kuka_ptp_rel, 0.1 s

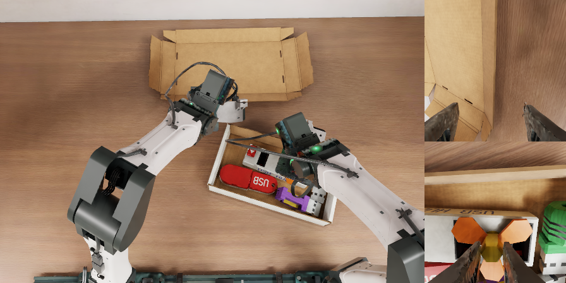R joints 23 87 50 -42 10 44, 272 -168 57, 23 -9 -97, -38 -92 -1, 20. L joints -29 112 76 -22 -17 65, 442 56 71, 57 1 -82, -82 0 -57, 60. Camera 33 30 886, 35 1 -94, -1 -100 -1

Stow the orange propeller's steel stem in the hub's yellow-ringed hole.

R: PTP_REL {A1 -0.07, A2 -1.24, A3 -1.26, A4 0.74, A5 -0.48, A6 0.02}
R: GRIP(34.3)
L: GRIP(60.4)
